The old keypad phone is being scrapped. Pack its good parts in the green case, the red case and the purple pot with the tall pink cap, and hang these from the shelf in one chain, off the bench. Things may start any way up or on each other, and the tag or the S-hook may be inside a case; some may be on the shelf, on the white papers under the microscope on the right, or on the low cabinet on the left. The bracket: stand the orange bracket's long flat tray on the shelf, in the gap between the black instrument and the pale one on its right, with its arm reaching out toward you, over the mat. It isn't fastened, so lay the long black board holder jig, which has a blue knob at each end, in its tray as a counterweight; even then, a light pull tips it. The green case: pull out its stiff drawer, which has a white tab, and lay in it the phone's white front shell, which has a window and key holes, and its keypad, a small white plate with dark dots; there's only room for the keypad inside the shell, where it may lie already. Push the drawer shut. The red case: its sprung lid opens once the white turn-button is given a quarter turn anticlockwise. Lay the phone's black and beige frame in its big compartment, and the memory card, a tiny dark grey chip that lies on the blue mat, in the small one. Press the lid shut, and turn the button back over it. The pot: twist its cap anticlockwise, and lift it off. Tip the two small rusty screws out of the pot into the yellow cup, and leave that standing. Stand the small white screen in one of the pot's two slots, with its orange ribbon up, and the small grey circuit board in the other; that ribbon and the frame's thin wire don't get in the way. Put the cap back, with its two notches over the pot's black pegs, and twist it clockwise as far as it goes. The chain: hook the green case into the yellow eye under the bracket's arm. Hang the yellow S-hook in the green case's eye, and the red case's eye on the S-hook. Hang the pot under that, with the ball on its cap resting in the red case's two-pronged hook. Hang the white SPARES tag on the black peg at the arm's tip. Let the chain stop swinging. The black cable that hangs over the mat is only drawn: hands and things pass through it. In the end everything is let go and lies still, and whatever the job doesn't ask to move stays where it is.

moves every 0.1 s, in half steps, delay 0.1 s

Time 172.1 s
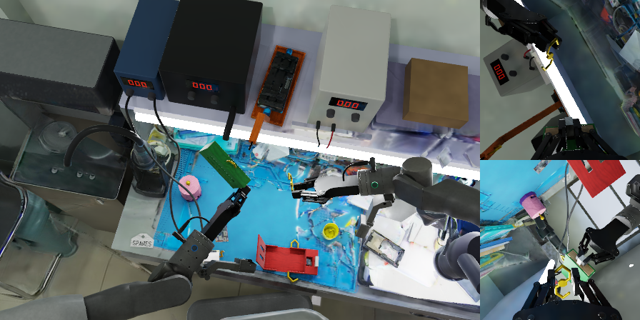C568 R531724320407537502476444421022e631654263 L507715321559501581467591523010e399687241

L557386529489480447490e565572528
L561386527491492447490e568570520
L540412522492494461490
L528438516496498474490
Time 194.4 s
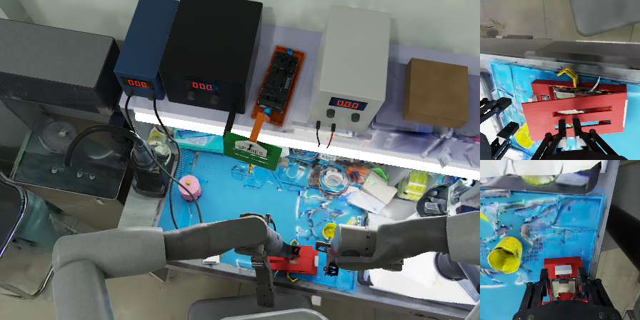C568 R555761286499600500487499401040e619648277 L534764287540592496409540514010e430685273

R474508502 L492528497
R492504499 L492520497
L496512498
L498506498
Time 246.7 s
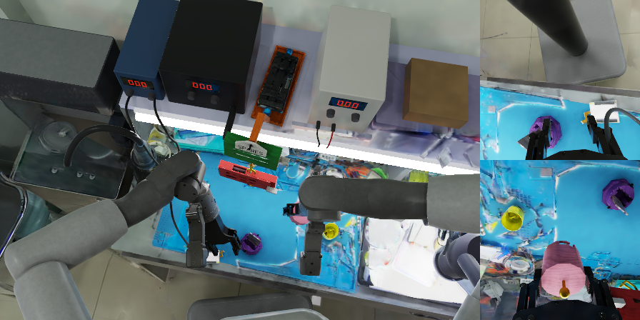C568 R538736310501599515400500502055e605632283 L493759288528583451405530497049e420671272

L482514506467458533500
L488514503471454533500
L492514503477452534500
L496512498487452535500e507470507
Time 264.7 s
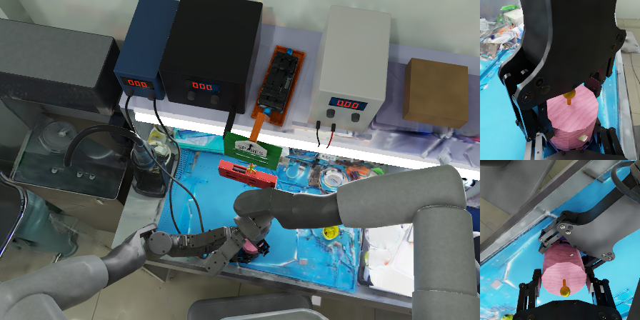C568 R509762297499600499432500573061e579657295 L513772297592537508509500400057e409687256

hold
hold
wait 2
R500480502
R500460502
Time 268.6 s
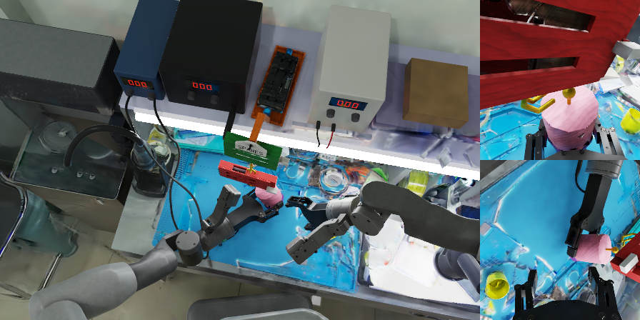C568 R535741309458589518437457564068e629649265 L525759327582515556557466425057e417700253

L479490510
L479494508500500502490
L481498508500500504490
L479502508
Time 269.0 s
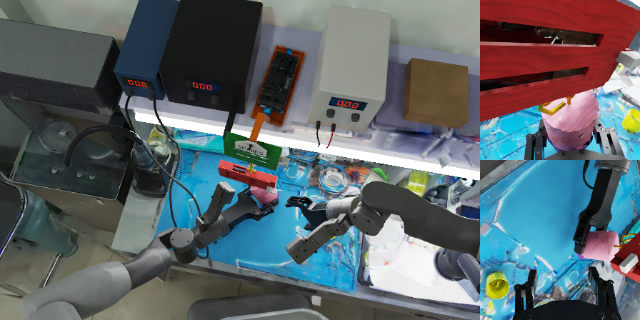C568 R535741309458589518437457564068e629649265 L522758328582516556557466425057e415699253

L480502506500500504490
L477504508501500506490
L481508508505500516490
L484514505508500523490
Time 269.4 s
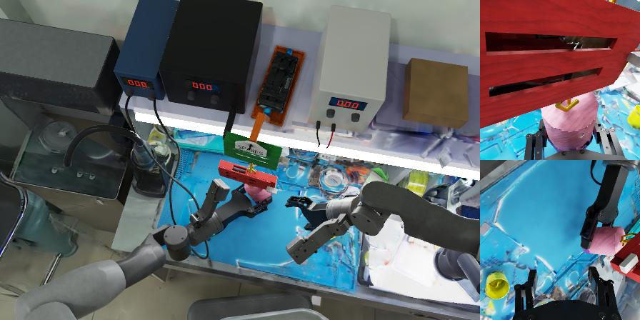C568 R535741309458589518437457564068e629649265 L518758330581519556559470425057e413697253

L486512503506500522490
L486510503506498522490e490492497
L486510501506498522490e491494495
L488504503506500518490
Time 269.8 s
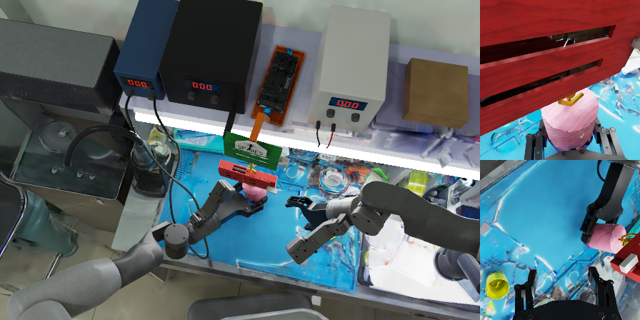C568 R535741309458589518437457564068e629649265 L515761331577529558563484424057e411694253

L488504503505500516490
L490504503505500516490
L496506498503500510490
hold
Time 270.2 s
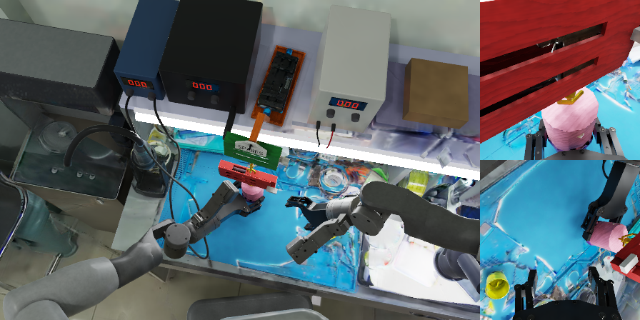C568 R535741309458589518437457564068e629649265 L513761332573534559564494424057e410692254

L498504498
L500504498
L500504498
L500504498
L500504498
L500504498
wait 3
L498500500500500500516
L498500500500500500516
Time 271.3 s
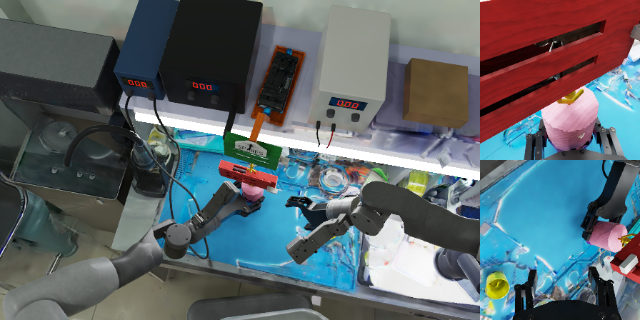C568 R535741309458589518437457564068e629649265 L513761332573535559564495424058e410692254

L498500500500500500512
hold
hold
hold
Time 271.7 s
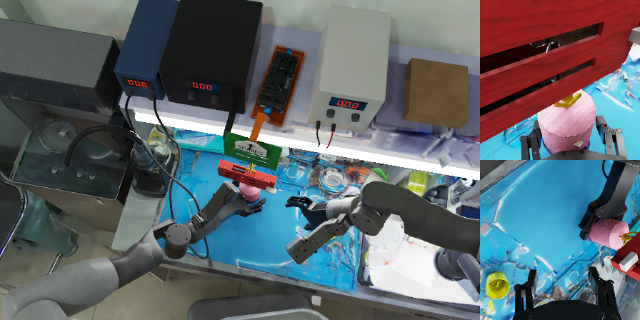C568 R535741309458589518437457564068e629649265 L513761332573535559564495424071e410692253

hold
L487494487
L472486476
L463482467
L461476465
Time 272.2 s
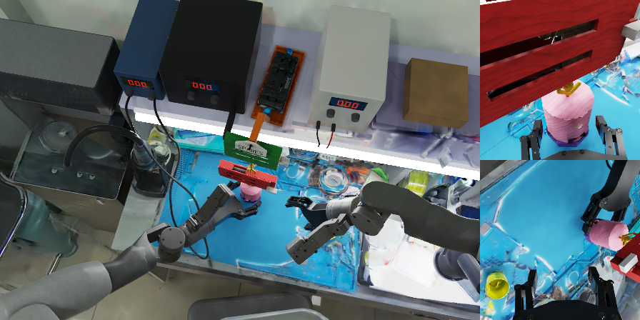C568 R535741309458589518437457564068e629649265 L509760329573535559565495424071e406690251

L456466462
L454454458
L460454463
L467460469e468474453
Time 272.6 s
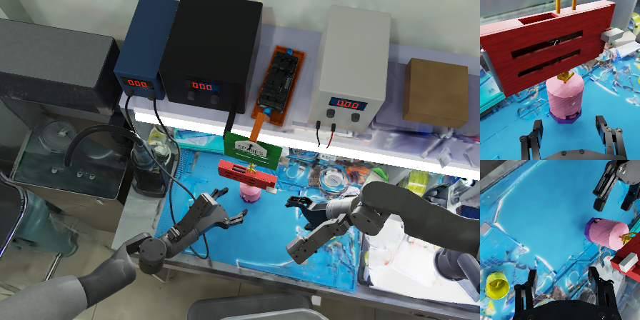C568 R535741309458589518437457564068e629649265 L499753321573535559565495424071e398683243

L484476483e483490469
L495492494
L504498498
hold
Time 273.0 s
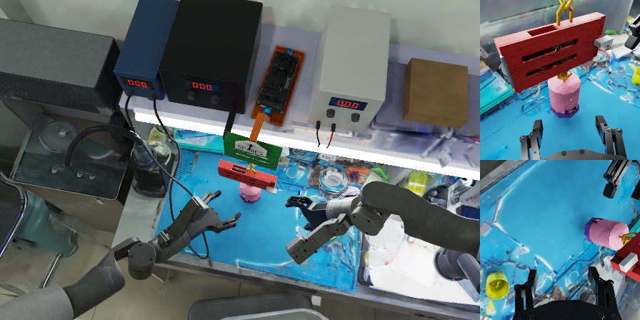C568 R535741309458589518437457564068e629649265 L496749319573535559565495424071e395680238

hold
hold
hold
hold
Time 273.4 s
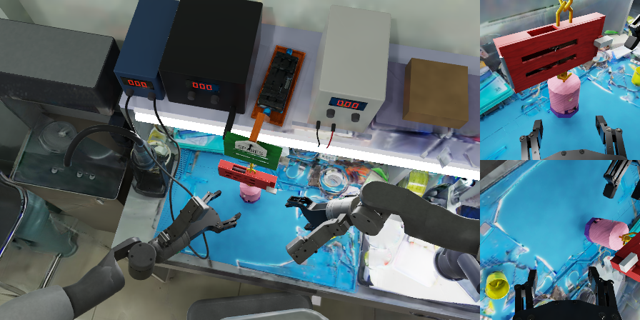C568 R535741309458589518437457564068e629649265 L496749319573535559565495424071e395680238

hold
hold
hold
hold
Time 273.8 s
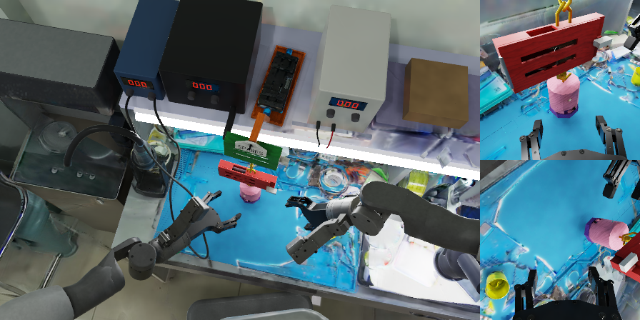C568 R535741309458589518437457564068e629649265 L496749319573535559565495424071e395680238

hold
hold
hold
hold
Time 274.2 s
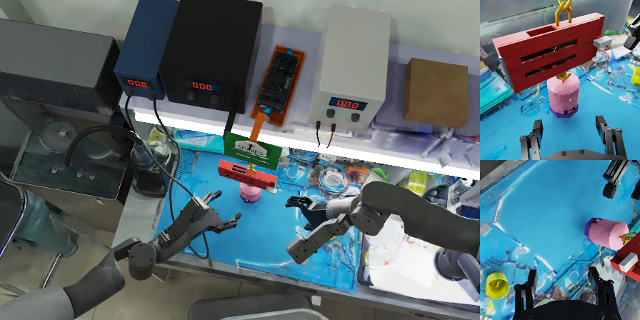C568 R535741309458589518437457564068e629649265 L496749319573535559565495424071e395680238

done
